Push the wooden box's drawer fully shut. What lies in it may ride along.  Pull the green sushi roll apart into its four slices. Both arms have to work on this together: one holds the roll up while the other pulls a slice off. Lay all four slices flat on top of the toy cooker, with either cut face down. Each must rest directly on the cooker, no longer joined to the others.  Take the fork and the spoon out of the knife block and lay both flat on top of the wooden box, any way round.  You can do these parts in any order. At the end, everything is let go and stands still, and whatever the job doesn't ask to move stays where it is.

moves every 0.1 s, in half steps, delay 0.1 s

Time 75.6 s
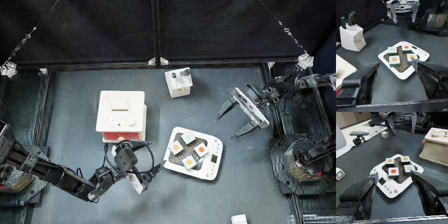C564 R542714339421527444443502582065 L493714319579527555557499418064

hold
hold
hold
hold
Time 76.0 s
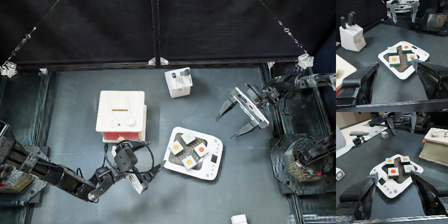C564 R542714339421527444443502582065 L493714319579528555557499418064

hold
hold
hold
hold
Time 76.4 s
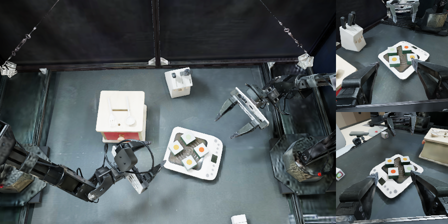C564 R542713339421527444443502582065 L493714319579528555557499418064

done
